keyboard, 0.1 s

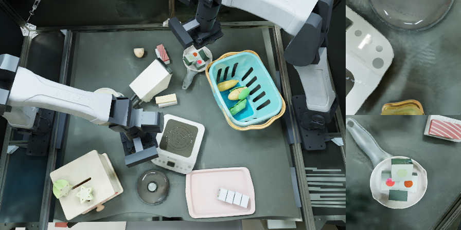R 116 631 469, -7 100 3, -53 -6 84, 46. L -123 745 145, 11 96 -27, -94 1 -33, 52. Camera 768, -1 96 28, 100 1 0

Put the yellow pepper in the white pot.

L> r2 s1 x9
